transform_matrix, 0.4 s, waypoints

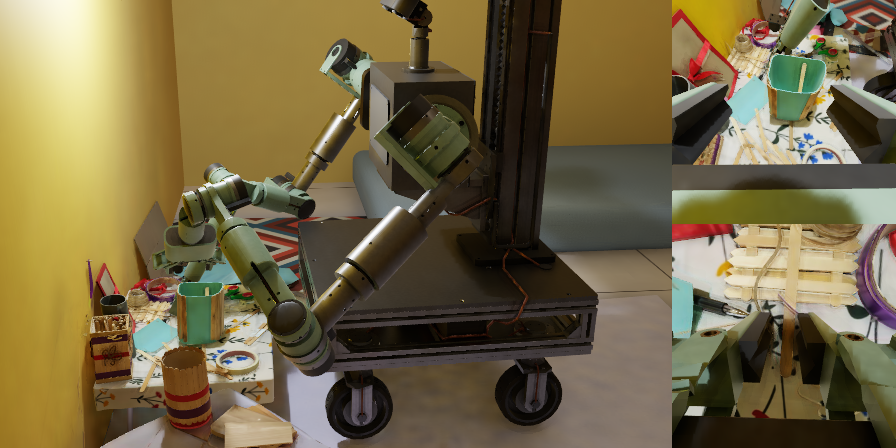R 602 -142 23, 47 -6 -88, -12 -99 0, 20. L 549 101 227, 9 -75 -65, -99 -12 -1, 68. Base. Head 0 58. Camera 444 1644 876, -12 -93 -34, -99 13 0
right matrix: 0.876 -0.116 0.468 0.602 -0.102 -0.993 -0.055 -0.142 0.471 0.000 -0.882 0.023; gripper: 0.020
left matrix: 0.069 -0.993 0.094 0.549 -0.646 -0.116 -0.754 0.101 0.760 -0.009 -0.650 0.227; gripper: 0.068
base: 0.000 0.000 0.000
head: 0.000 1.011

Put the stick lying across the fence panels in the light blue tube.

right matrix: 0.874 -0.119 0.471 0.602 -0.105 -0.993 -0.057 -0.142 0.475 0.000 -0.880 0.018; gripper: 0.022
left matrix: 0.067 -0.993 0.094 0.549 -0.646 -0.115 -0.755 0.101 0.760 -0.010 -0.649 0.227; gripper: 0.070
